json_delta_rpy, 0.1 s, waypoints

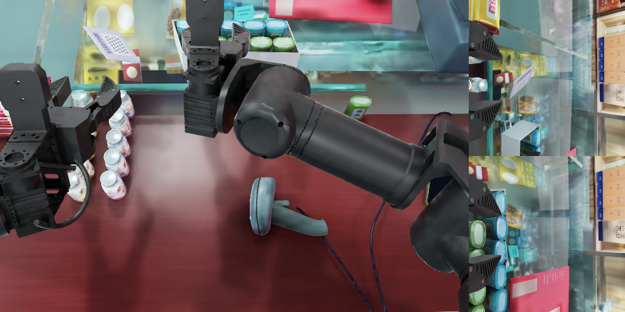R 649 10 191, 82 -1 -57, -2 -100 0, 54. L 518 209 230, 82 0 -57, 0 -100 0, 56. Camera 149 2 868, 37 -3 -93, -1 -100 2

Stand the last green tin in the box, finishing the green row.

{"right": {"position": {"x": 0.0, "y": -0.2, "z": -0.2}, "rotation": {"roll": -0.1, "pitch": 0.2, "yaw": 0.0}, "grip": 0.52}, "left": {"position": {"x": 0.6, "y": -0.1, "z": 0.6}, "rotation": {"roll": 0.1, "pitch": 0.2, "yaw": 0.1}}}
